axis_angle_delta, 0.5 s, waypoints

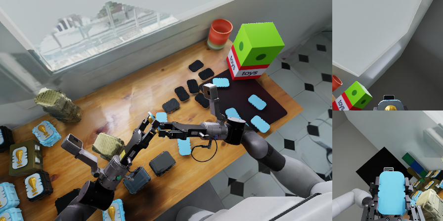R 338 4 281, 37 87 33, 70 -3 -72, 49. L 362 21 304, 35 -86 37, -69 3 72, 49. Camera 181 80 772, 37 -21 -90, -48 -88 1

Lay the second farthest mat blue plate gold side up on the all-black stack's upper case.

right position: 0.1 -0.2 -0.1; rotation: -0.55 0.68 -0.49 0.2; gripper: 7.1
left position: 0.0 0.2 0.0; rotation: 0.56 -0.75 0.35 0.2; gripper: 2.8
